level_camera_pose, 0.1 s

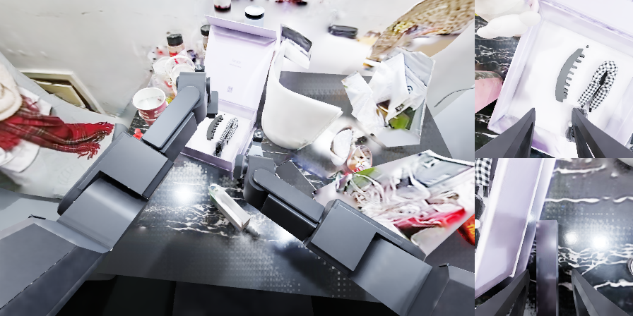R 36 590 300, -8 89 45, 98 14 -10, 45. L -106 496 440, -5 95 32, 100 5 2, 41. Base. Camera 614, 0 87 50, 100 0 0
R509648325492589545598514490045 L473624360495595532600505502041 B500500500

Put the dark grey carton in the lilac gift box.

R509648325491589545598515490038 L465628347490595531598505517044
